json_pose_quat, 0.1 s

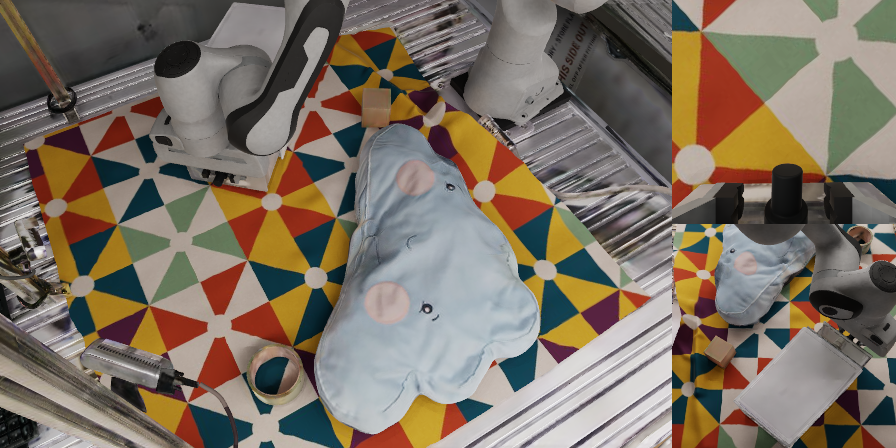R 623 -55 76, -2 0 -100, 75 -66 -2, 46. Camera 706 544 869, -25 -44 -87, -88 48 1
{"arm": {"position": [0.623, -0.055, 0.076], "rotation": [0.006, -0.910, -0.414, 0.009], "gripper": 0.046}}

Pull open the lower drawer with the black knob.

{"arm": {"position": [0.628, -0.050, 0.072], "rotation": [0.001, -0.915, -0.403, -0.001], "gripper": 0.045}}
